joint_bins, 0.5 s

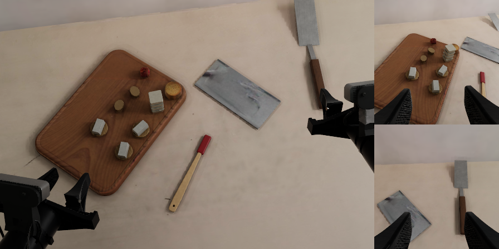R joints -8 59 -35 14 8 -12, 331 -292 253, 88 4 -47, 2 -100 -4, 50. L joints -28 49 -23 -11 5 -1, 258 176 223, 80 -39 -45, -35 -92 19, 51. Camera 7 17 949, 40 -6 -91, -14 -99 0

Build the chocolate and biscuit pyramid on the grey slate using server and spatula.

122 177 101 148 125 104 128 110 178 105 127 112 129 128
